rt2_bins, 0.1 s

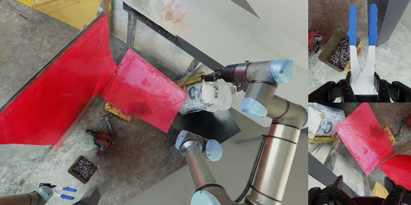R 377 -459 863, 48 1 -88, -1 100 1, 88. L 187 551 253, -9 -40 -91, -84 52 -14, 48. Camera 228 62 1422, 20 -32 -93, -43 -88 21

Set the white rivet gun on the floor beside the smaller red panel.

0 128 128 128 128 128 128 0 131 116 137 136 135 119 233
